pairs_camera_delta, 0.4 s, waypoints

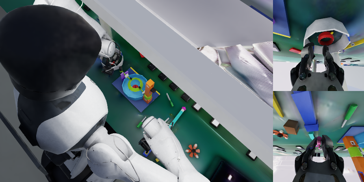R 123 212 1040, 17 20 97, -70 -67 26, 16. L -149 -213 1220, 8 10 99, -95 -29 11, 27. Camera 1131, 0 -35 -94

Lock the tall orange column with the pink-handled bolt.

R: position x=-130 y=-88 z=+60 rotation rx=+1.4 ry=-0.3 rz=-0.7 grip=-16 | L: position x=+0 y=+0 z=+0 grip=-1
